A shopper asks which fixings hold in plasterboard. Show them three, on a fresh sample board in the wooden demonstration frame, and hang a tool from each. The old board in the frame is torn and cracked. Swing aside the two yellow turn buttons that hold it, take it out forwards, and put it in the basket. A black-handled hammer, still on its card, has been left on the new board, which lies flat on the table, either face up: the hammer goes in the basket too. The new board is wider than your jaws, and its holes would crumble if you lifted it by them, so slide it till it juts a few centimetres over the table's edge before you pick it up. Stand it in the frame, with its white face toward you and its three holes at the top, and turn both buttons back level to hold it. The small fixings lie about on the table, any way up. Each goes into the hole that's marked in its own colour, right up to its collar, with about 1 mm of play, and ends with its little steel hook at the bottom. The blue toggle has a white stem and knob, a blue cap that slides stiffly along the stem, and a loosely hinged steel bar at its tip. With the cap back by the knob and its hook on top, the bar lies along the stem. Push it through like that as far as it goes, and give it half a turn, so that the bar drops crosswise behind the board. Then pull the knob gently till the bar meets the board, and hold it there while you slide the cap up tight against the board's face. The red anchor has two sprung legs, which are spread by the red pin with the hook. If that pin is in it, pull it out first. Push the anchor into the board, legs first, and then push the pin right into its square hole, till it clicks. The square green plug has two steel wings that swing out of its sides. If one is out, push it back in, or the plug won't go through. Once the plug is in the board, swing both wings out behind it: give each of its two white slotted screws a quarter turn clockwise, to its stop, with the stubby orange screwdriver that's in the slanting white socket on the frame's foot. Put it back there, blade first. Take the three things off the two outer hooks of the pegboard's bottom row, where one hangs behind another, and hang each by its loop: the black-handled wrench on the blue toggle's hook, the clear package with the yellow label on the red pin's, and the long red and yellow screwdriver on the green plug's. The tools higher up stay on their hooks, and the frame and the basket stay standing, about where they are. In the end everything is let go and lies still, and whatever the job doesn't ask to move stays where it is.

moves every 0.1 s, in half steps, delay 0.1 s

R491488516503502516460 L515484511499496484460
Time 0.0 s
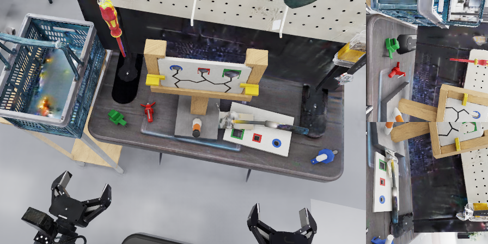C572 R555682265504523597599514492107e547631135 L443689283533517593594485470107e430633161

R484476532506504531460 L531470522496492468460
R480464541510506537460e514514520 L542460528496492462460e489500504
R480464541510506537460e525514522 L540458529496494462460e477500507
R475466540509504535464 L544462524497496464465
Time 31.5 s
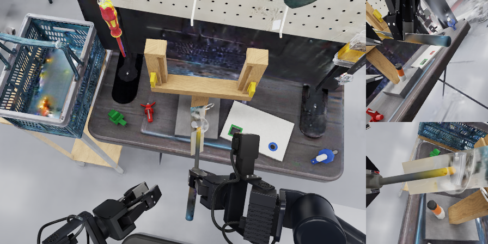C572 R506677276452577543587548510019e599621204 L484674268568541561434571525041e379610204

L534502489508506509500
L529502490506506507500
L530504488506506509500
L530502488506504507500
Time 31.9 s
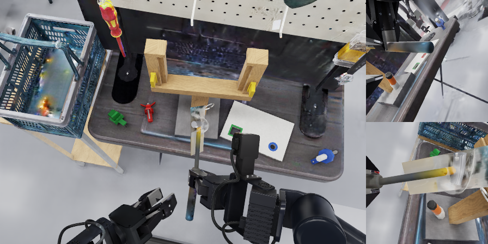C572 R506677276452577543587548510019e599621204 L492675265568543560430564533041e383615203

L525500491503504505500
L519500494503504504500
L516500497505504503500
L513502495503502504500
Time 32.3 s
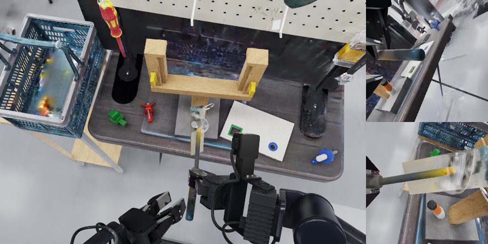C572 R506677276452577543587548510019e599621204 L496676263568544559429560537041e385618203

L513504495503502505500
L513502495
L511500496502502502500
L506502499
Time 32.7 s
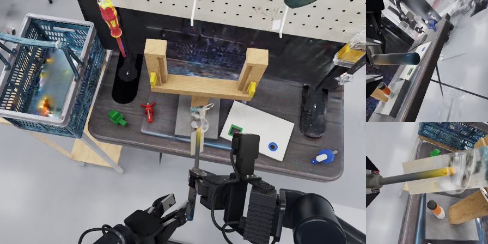C572 R506677276452577543587548510019e599621204 L499676262567545559428557539041e386620203

hold
hold
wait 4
L513506512498500500500
L523512524
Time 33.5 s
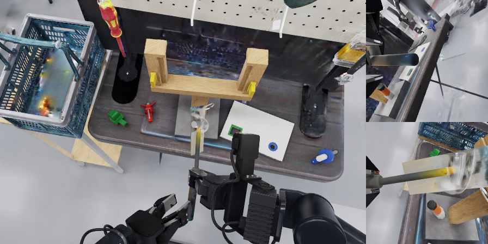C572 R506677276452577543587548510019e599621204 L500677262567545558428557539041e387621203

L524510528498498498500
L519510525
L516508519500498498500
L509502513
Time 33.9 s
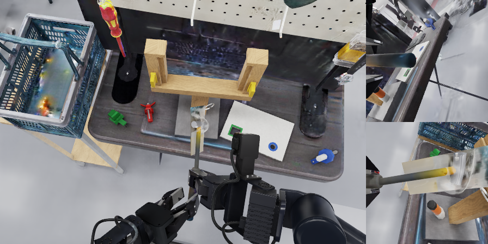C572 R506677276452577543587548510019e599621204 L504679266567546558428558538041e392625204

L508504509
L508506509
L510506508
L510506508
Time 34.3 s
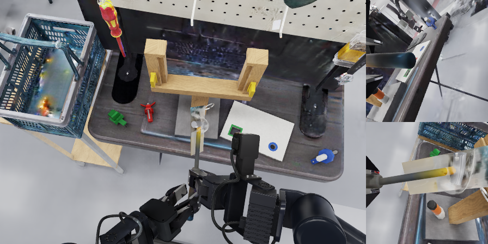C572 R506677276452577543587548510019e599621204 L506680268567546558428558538041e394627205

L510506508
L507502507
L503500504
hold
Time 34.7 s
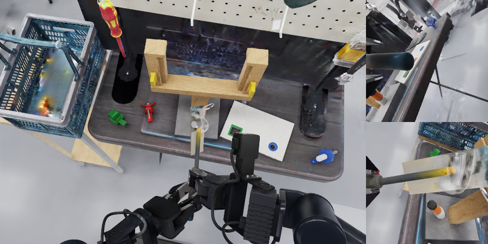C572 R506677276452577543587548510019e599621204 L507681269567545558428558538041e395628206

L500500500498500500468
L500500500498500500468
L498498502500500500479
L500496502502500498491
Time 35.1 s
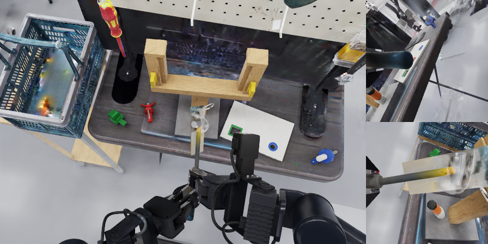C572 R506677276453577543587548510019e600621204 L507682269567546558428558537019e395628206

L500496500502500498492
L500498500500500500491
hold
hold
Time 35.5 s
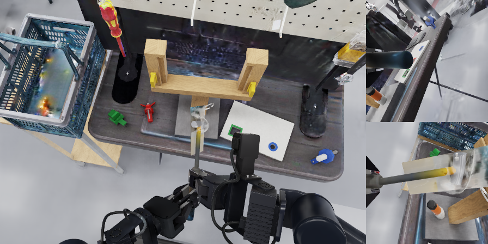C572 R506677276453577543587548510019e600621204 L507682269567546558428558538019e395628206

hold
hold
R500502500500500500514
R500502500500500500514
R500502500500500500511
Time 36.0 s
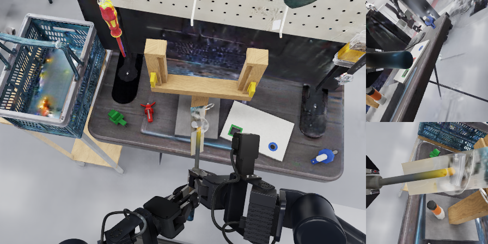C572 R506677276452576543587548510025e600621204 L507682269567546558428558538019e395628206

L500496502
hold
hold
hold
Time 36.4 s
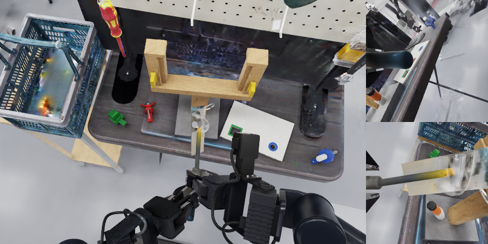C572 R506677276452576543587549510031e600621204 L507682269567546558428558538019e395628206

R516478487
R529456474
R530458478
R535486503503506495518 L471492506494494501490
R546506525504512489518 L441486510487490505490
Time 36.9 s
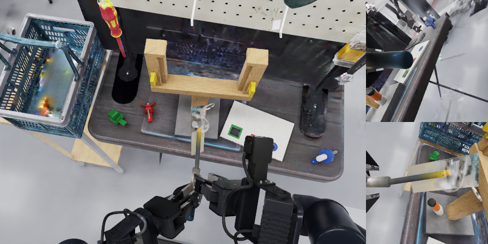C572 R511671273453576544587548510034e605618201 L506681270567547558428559536019e394627206

R549510531503512487512 L433486510485490507490
R549518539504512489500 L436486507485492507490
R551526549505514487500 L434486507485490507490
R546530548503514487500 L435486509487490507490
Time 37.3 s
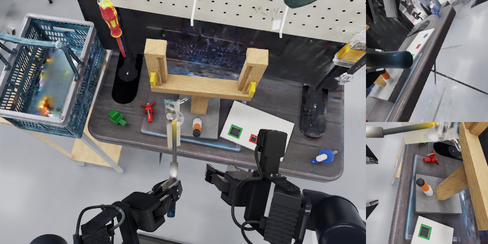C572 R519673279462578549591542504049e606617201 L495678272561554557424559525019e387620207

R540528547504514489500 L434484507487490507490
R544532548503514487500 L430486508485490507490
R544532544503512487500 L432486508485492507490
R544530546503512487500e479514508 L433486510486490509490
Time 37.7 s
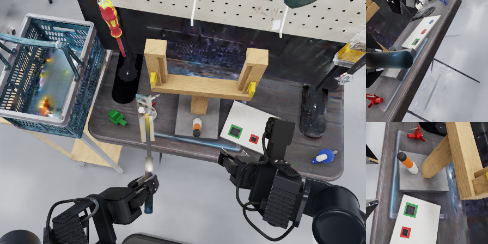C572 R529680290476579556595532495049e603619203 L480674274554564555419558511019e378607211

R544532548503514487500e477516509 L433484510486490509490
R542532547504514489500 L434484507487492507490
R544532544503514487500 L432486508487492507490
R544530548503514487500 L430488506486490509490
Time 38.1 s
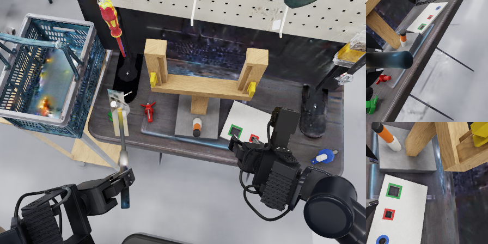C572 R538686300489579560596524487049e599621206 L467671276547572551417555498019e372590216

R542530547504514489500 L432486508486492509490
R542530547505514487500 L434486507485492507490
R542532545503512487500 L431484510486492509490
R542530545504512489500 L431484510486492511490e523388542
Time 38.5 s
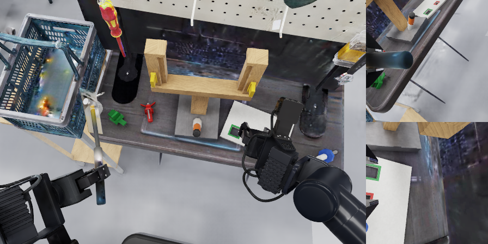C572 R547693310502577564596516478049e594623210 L453668278540580545415551485019e372569225

R546528548503514487500 L431482514487492509490e526398529
R542530547503514487500 L431484512487492509490
R539526543504512489500 L434484515487492509490
R526518525500508492500 L456486515493494507490
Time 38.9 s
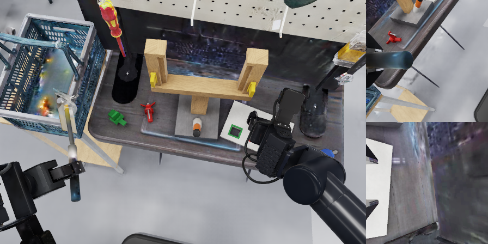C572 R556698320515574565595508469049e587624216 L440665279533586538415545473019e376551230

R520514520501506494500 L480492510
R521514522503506493500 L495500503
R522514520503506493500
R516512517501504496500
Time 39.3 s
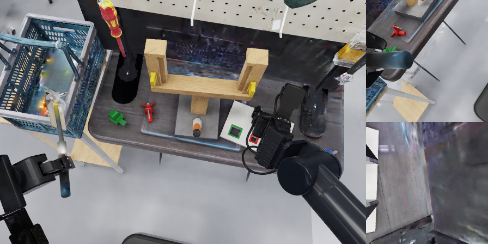C572 R561702324522573565593504464049e582624219 L436663280530588537414542471019e377547230

R513508516501504496500
R511506512
R508506511502502498500
R510506510501504496500
